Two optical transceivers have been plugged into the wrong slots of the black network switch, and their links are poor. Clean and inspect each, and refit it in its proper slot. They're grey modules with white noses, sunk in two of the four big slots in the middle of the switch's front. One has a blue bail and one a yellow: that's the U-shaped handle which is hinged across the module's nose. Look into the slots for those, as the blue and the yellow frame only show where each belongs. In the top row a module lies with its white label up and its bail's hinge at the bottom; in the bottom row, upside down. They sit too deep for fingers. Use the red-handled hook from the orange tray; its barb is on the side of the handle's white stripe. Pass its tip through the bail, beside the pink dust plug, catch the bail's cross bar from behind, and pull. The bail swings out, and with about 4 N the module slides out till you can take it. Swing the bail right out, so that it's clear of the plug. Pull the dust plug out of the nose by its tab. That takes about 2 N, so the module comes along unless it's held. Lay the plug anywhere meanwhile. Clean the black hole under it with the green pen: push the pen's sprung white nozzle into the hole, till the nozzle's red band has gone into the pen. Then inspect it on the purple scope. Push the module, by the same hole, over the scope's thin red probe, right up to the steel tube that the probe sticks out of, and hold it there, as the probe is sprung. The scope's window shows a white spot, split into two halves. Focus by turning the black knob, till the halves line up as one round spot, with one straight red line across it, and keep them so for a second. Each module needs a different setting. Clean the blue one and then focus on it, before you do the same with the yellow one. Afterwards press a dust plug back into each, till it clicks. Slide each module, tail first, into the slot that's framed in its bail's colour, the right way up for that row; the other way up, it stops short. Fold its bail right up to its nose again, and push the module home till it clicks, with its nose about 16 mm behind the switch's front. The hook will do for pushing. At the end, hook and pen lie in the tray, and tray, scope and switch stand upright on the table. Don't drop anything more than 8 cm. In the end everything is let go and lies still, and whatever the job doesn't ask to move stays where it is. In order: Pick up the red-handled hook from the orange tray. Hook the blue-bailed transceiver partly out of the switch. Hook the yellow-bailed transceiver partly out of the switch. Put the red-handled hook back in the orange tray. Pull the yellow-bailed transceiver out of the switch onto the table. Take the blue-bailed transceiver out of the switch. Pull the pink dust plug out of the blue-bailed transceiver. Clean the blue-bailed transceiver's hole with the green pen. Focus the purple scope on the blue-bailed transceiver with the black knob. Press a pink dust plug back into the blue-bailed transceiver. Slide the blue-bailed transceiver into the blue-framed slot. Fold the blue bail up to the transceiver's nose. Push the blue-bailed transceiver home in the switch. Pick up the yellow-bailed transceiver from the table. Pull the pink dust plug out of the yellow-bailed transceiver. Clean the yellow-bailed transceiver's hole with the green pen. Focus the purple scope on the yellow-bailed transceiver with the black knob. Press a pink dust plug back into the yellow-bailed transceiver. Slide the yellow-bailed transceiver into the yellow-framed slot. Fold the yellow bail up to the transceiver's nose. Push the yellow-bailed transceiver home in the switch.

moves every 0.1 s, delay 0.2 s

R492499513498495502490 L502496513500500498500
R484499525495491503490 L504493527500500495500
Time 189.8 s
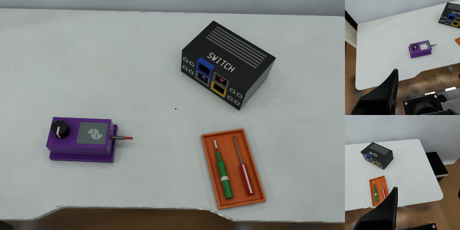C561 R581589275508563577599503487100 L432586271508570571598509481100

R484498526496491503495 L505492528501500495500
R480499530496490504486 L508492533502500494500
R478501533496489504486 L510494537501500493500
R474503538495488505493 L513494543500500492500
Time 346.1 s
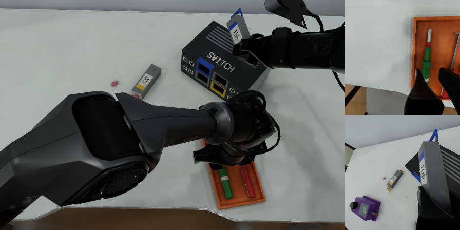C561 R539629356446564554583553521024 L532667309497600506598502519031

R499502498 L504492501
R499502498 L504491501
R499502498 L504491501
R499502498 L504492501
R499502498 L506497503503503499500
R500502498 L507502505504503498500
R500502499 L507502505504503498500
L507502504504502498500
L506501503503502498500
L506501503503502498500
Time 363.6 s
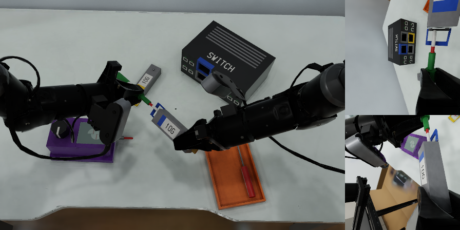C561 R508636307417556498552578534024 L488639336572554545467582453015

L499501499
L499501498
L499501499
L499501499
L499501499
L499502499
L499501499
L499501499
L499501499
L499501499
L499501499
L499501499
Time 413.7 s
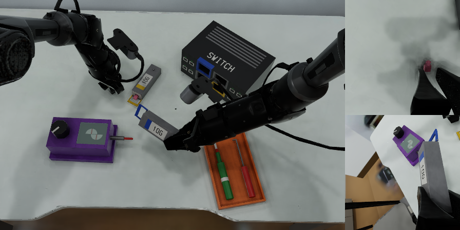C561 R503647313420560496543561566024 L466676364508599506563500422023

R514509506498505495490 L494503501
R515509506498505495490 L494502501
R515510506498505496490 L494502501
R515510506498505496490 L494502501
R514510506498504495490 L495503501
R514510506498505495490 L495503501
R515510506498505496490 L494503501
R515510506498505496490 L494502501
R515510506498504495490 L494502501
R515510506498505495490 L495502501
R514510506498505496490 L494502501
R514509507498505496490 L494502501
R515510506498505495490 L495502501
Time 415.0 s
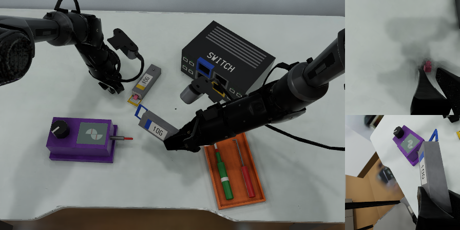C561 R503647313420560496542561566024 L466676364508599506563500422023

R514510506498505495490 L495502501
R514510506498505496490 L494502501
R515510506498505496490 L494502501
R515510506498505495490 L494502501
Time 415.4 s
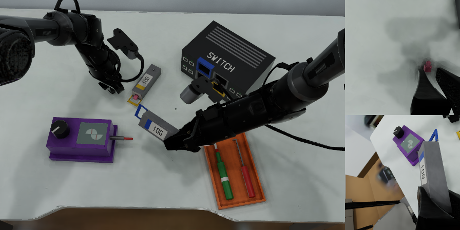C561 R503647313420560496542561566024 L466676364508599506563500422023

R514510506498505495490 L495502501
R514510506498505496490 L494502501
R514510506498505496490 L495502501
R515510506498505495490 L496502501
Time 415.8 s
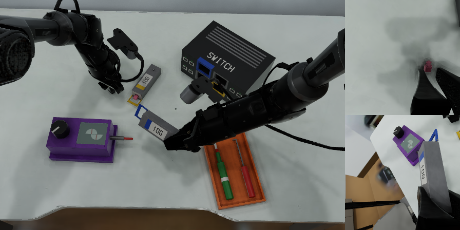C561 R503647313420560496542561567024 L465676364508599506563500422023

R515510506498505495490 L496502500
R514510506498505496490 L496502500
R514510506498505496490 L496502500
R514510506498505495490 L497502500
R515510506498505495490 L497502500
R515510506498505496490 L497502500
R511506505498505496490 L497502500500501500478
R507503504499505496490 L497501500500501500478
R504500504499505497490 L498488500500502501490
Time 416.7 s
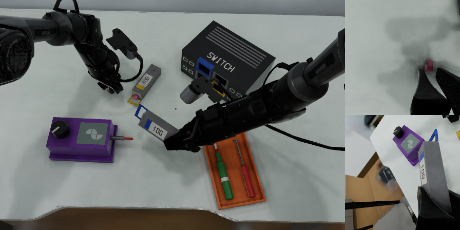C561 R503647313420560496542561567024 L465676364508599506563500422010

R503499505499505497490 L499475499501503501493
R503499505498505497490 L501469502506508501493
R503499505498506497490 L503467505511514502493
R502499506498506497490 L505471506514518503493
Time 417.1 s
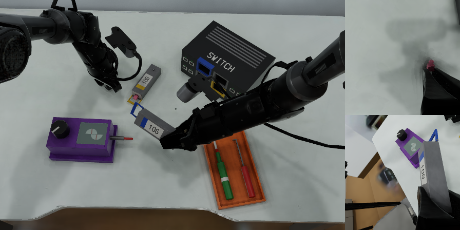C561 R500644312419558496541561567024 L464670365508599509559502420008

R502499507499506497490 L507474507516519503493
R505502508499506496490 L509474506516520503493
R509505509499506496490 L509473506516520503493
R511508511499506495490 L509471505516520504493
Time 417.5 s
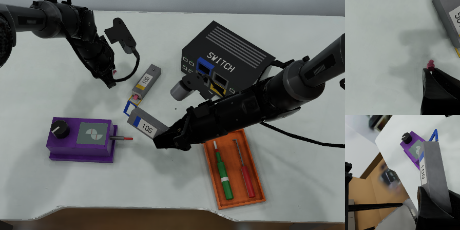C561 R497641311418557496540562568024 L465664366509597521545515412008

R512509511499506495490 L509471503517520504493
R512509511499506495490 L509470501517519504493
R512509511499506495490 L509470500517519504493
R512510511499506495490 L510470498517519505493
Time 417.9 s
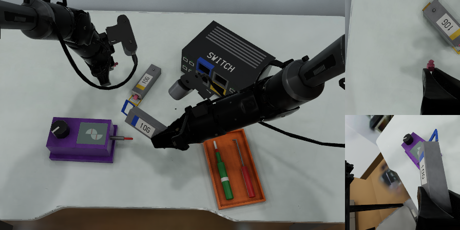C561 R497641311418557496540562567024 L467656367512593535526531409008

R512510511499506495490 L511471496517519505493
R512509511499506495490 L512473492517519505493
R512509511499506495490 L512475489517520505493
R512510511499506495490 L512478483517519505493
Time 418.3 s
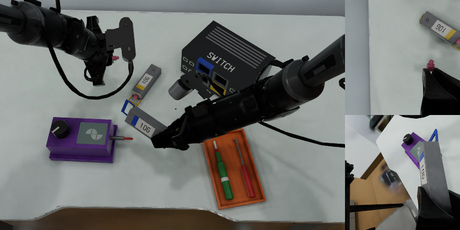C561 R497641311418557496540562567024 L468648366516586548506548412008

R512510511499506495490 L513481479517519506493
R512509511499506495490 L513485472517519506493
R512509511499506495490 L512488467516518505493
R512510511499506495490 L511490461515517504493
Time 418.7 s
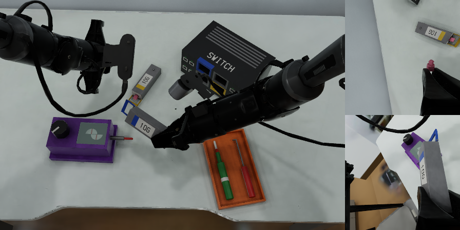C561 R497641311418557496540562567024 L471644359522578558484562423008

R512510511499506495490 L510491459515517503493
R512509511499506495490 L509491466512515502493
R512509511499506495490 L508490468511513502493
R512510511499506495490 L507488470511512502493
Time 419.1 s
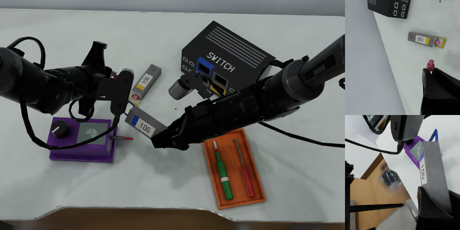C561 R497641311418557496540562567024 L473642345531570564469571437008

R512510511499506495490 L506489471510510502493
R512510510499506495490 L505490475509509501493
R512509511499506495490 L504491482506506500493
R512509511500506495490 L507494487504504500493
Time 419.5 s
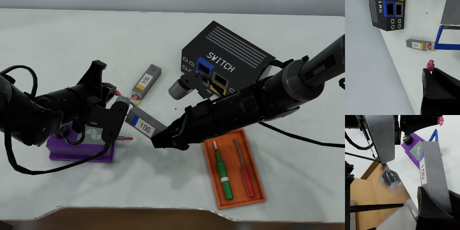C561 R497641311418557496540563567024 L473640337535566567461575447008

R512510511499506495490 L510496490503503500493
R512510510499505495490 L512497491502503500493
R513510510500505495490 L509498492
R513510510499505495490 L508500491
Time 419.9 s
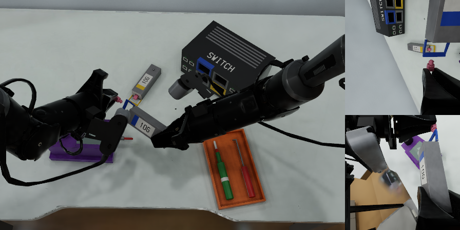C561 R497641311418557496540563567024 L475639334538563568459577451008

R513510510499505495490 L508501491501501500493
R513510511499506495490 L508501491
R512510511500506495490 L506501493
R513510510500505495490 L503502494
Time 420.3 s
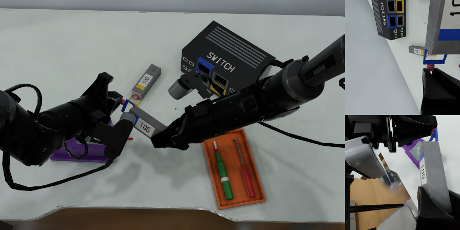C561 R497641311418557496540563567024 L478638332539562568459578453008

R513510510500505495490 L503502494
R513510510499505495490 L503503494
R513510510499505495490 L503503494
R512510510499506495490 L502503495
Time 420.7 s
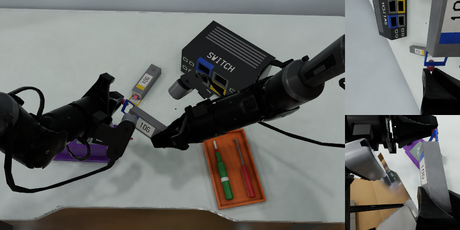C561 R497641311418557496540562567024 L478638332538562569459578453009

R512510511499506495490 L503502495
R512510511499506495490 L503502495
R512510511499506495490 L503502495
R512510511499506495490 L503502495
R512510511499506495490 L503502495
R512510511499506495490 L502502495
R511508509499505496490 L501502497
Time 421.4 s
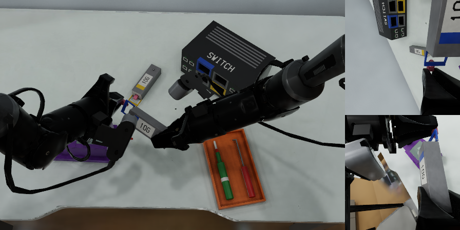C561 R497641311418557496541562567024 L478639332538562569459578453009

R509506507499504497490
R506504504500503498490
R505504502
R504503501 L499500502
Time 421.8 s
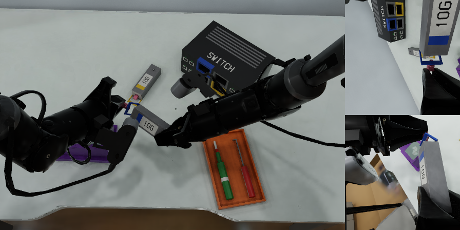C561 R499642313420560499544561565024 L479639331539562568458577453009

R504503501 L499500502
R504503500 L499500502
R504503500 L499500502
R504503500 L499500502
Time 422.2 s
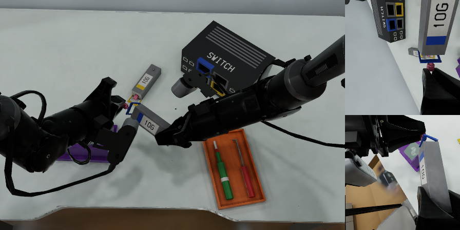C561 R499642313420560499545561565024 L479639330539563568458577452009

R504503500 L499499502
R504503500 L499499502
R503502500 L499499502
R502501501 L499499502
L499499502
L499499502
L499499502
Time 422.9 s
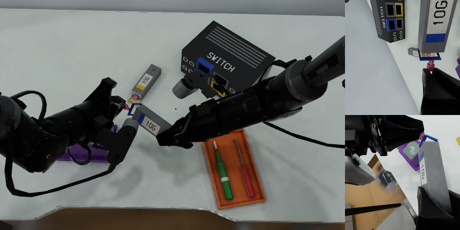C561 R500643313420560500546561565024 L479639330539563568458577452009

L497495499
L496492497
L497491494
L499491492
L503495491
L507498491
L505498495
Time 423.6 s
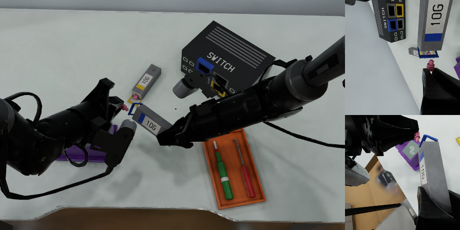C561 R500643313420560500546561565024 L479638328539562568458577453009

L502497498
L501498501
L502500503
L502501505
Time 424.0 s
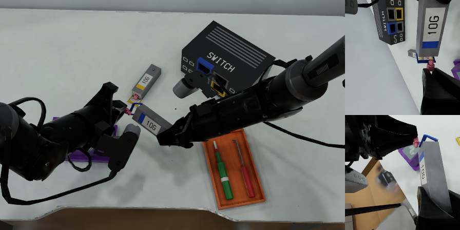C561 R500643313420560500546561565024 L480638327539563567458577452009

L502501507
L501502509
L500502509
L499503509
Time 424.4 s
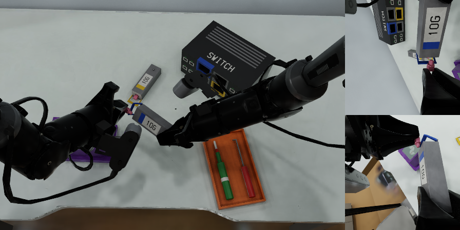C561 R500643313420561500546561565024 L481638328539563568458577453009

L499502509
L501503509
L502503509
L504504507
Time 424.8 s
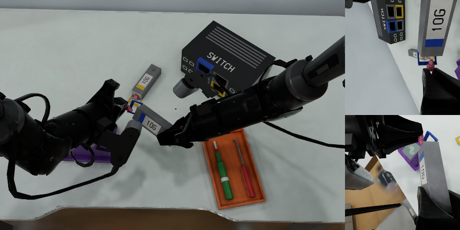C561 R500643313420561500546561565024 L480639330539562568458577452009

L505504507
L506504506
L505502504
L503501502
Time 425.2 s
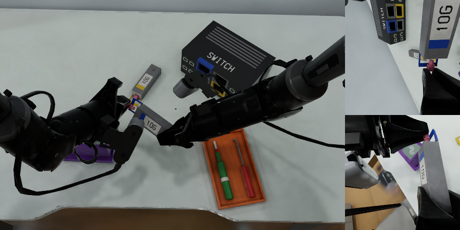C561 R500643313420561500546561565024 L481641332539562568458577453009

L500498499
L498495496
L499496497
L499496498
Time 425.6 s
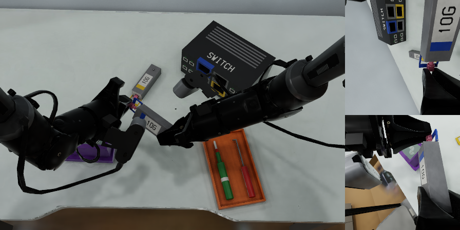C561 R500643313420561500546561565024 L482641332539563568458577453009

L500496499
L500496500
L500496500
L500496500
L500496500
L500496500
L500497500
hold
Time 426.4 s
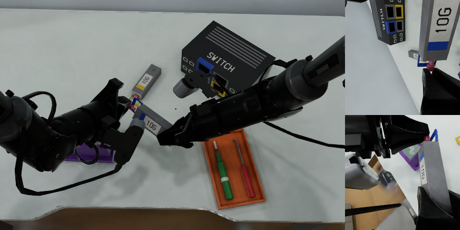C561 R500643313420561500546561565024 L481641331539562568458577453009

hold
hold
hold
L502500498
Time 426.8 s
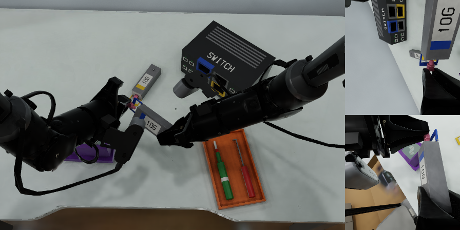C561 R500643313420561500546561565024 L481640331539562568458578453009

L505500496
L506501495
L506501495
L506502495
L506502494
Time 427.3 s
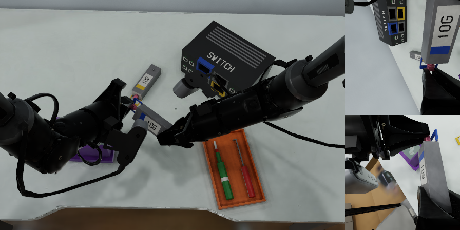C561 R500643313420561500546561565024 L483640330539562568458578453009

L506502495
L508502495
L510502494
L512502493
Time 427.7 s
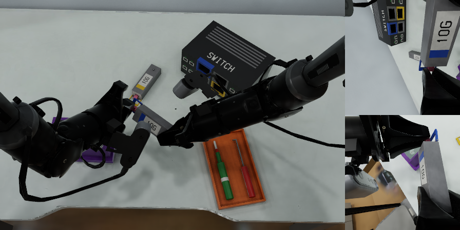C561 R500643313421561500546560565024 L483640329537563569459577451009

L512502493
L509501496
L509501496501503499493
L509501496501503499493
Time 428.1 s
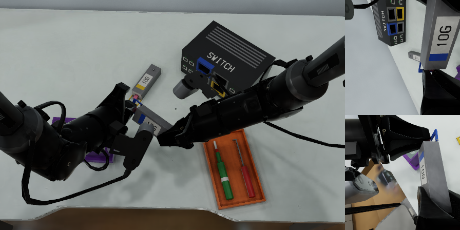C561 R500643313420561499545560565024 L484640328536563569460577451009

L509501496501503499493
L509501496501503499493
L509501496500504500493
L509501497500504499493
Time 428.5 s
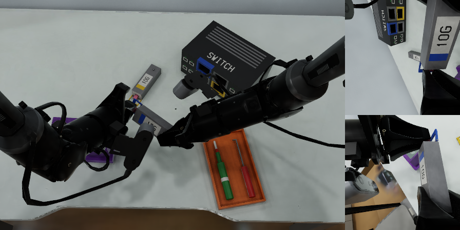C561 R500643313420561499545560565024 L484640328536562570460577451009

L509501496500504500493
L509501496500503500493
L509501496500504500493
L509501496500504500493
L509501496500504499492
L509501497500504499493
L507501498500504499514
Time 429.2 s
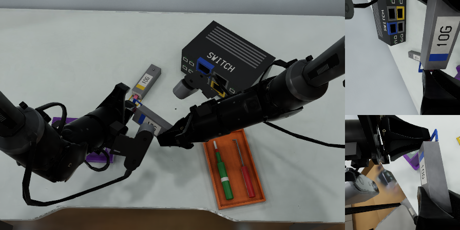C561 R500643313420561499545560565024 L484640328535562570460577451009

L505501500500504499500
L505501500500503499510
L503501500
L503501500
L503501500
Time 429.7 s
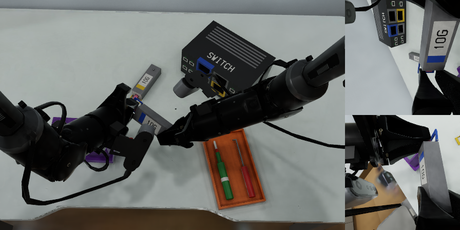C561 R500643314420561500547561564024 L485640328537562569459578452021

L503501500
L497498498
L492495497
L488491494
L485488493
R515497501504497501490 L498484498502505496506
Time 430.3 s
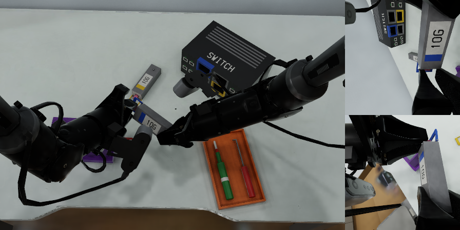C561 R500643314420560500546561564024 L483639327538563568458577452021

R529494504509495502490 L512481503503510493506
R540490504513494503490 L522478504504515490511
R544488500515493503490 L526475504505517489508
R534489497512493503490 L521478504505514490505
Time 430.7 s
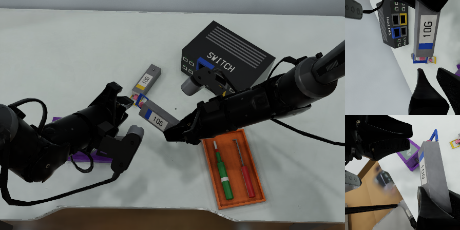C561 R507642316420559503544556571024 L485634326547559565458580457029

R526488495513493503490 L521475502505516490509
R520486494514492504490 L522473499505519490509
R513484493517492504490 L521472494505522490510
R506483495518492505490 L519472489504524491506
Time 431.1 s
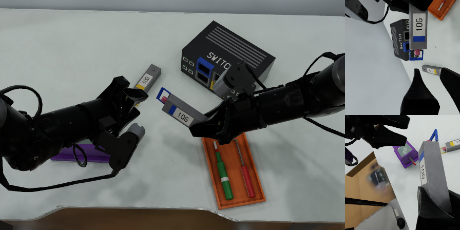C561 R517638317418557507537544582024 L492628325564552556459585467041

R501485495516493504490 L513477486503523493500
R500487496512495504490 L508481485502521496500
R500489497509497503490 L504485487501517497500
R500493497505498503490 L505491493501512498500
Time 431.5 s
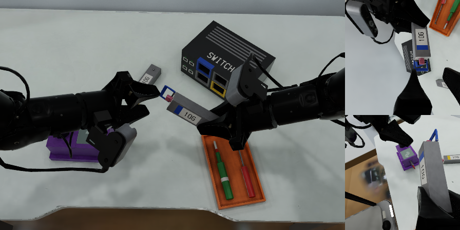C561 R518633316415553509527528592024 L496622320580546539458589480046

R500496497 L507495497501507498500
R501497497 L509498501501505498500
R501498496 L509500501500504498500
R501499496498501501490 L511501500499504498500
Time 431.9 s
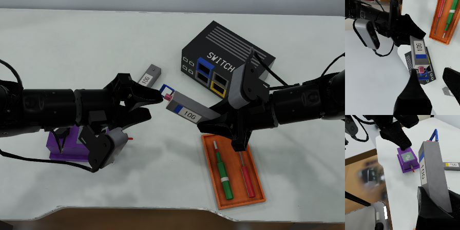C561 R518632316415551510525522594024 L497620318584546531457589486046

R500499496 L511503498499504498500
R500499496498501501490 L508502499499503498500
R500499496498501501490 L505501500
R500499496498501501490 L503500500
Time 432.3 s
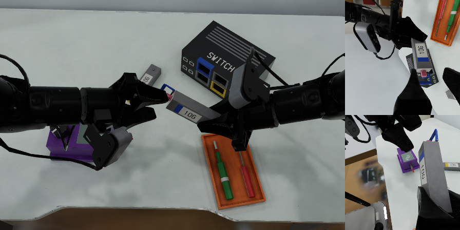C561 R518632317415551510525522594024 L500621318585545528457589487046

R500499496498501501490 L503499500
R500499496498501501490 L503500501
R500499496 L503500501
R500498498 L503500501
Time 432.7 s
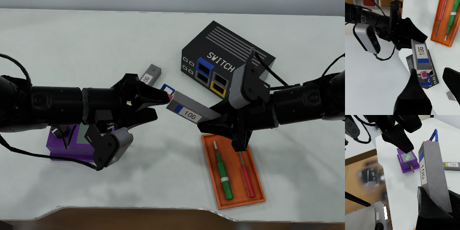C561 R518632316415551510525523594024 L500621318585545527457589488046

L503499501
L503499500
L502499500
hold
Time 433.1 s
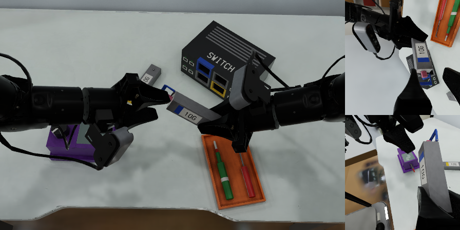C561 R518632316414551510525524594024 L500621318585545527457589487046

hold
hold
hold
hold
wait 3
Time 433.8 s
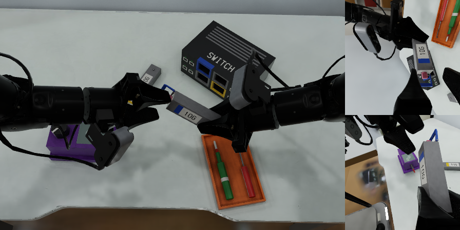C561 R518631316414550510525524594024 L501621318586544527458590487046

hold
L506503504
L511506507
L511506507501499500500
L509505507
L508505507
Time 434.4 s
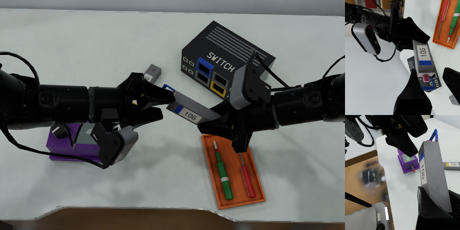C561 R518631316414550510525524594024 L504622319586544525458590488046

L508505506
L505504505
L504504505
L504505505
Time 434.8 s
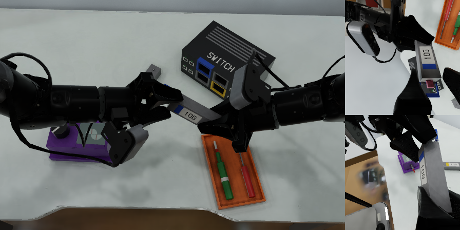C561 R518631316414550510525524594024 L507623320587543526459590487046

L505506505
L505506505
L502505504
L500504504
